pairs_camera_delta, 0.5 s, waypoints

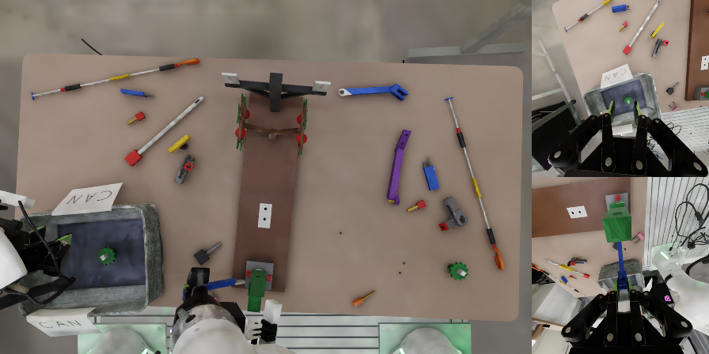R -130 203 619, -30 -1 95, -10 99 -2, 20. L -366 106 617, 7 -15 99, 97 26 -3, 42. Camera 852, -2 -2 -100

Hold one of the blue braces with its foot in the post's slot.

R: position x=+17 y=+2 z=+1 rotation rx=+0.1 ry=-0.1 rz=-0.1 grip=-20 | L: position x=+0 y=+0 z=+0 rotation rx=+0.0 ry=-0.2 rz=+0.9 grip=+1
